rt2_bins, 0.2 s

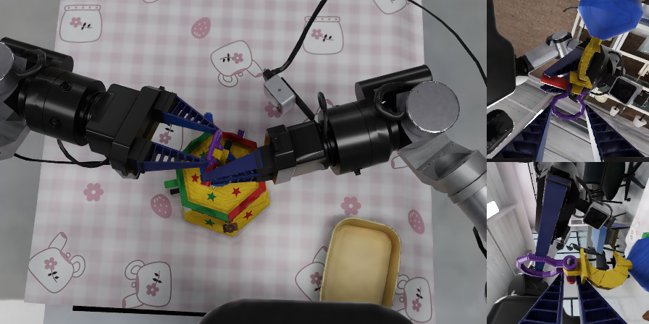R 293 64 267, -23 97 0, -2 0 -100, 19. L 326 65 297, -29 -96 2, 90 -28 -33, 47. Camera 162 15 968, 21 1 -98, 3 -100 0

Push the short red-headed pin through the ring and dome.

0 131 116 128 128 128 128 210 128 128 128 128 128 128 243
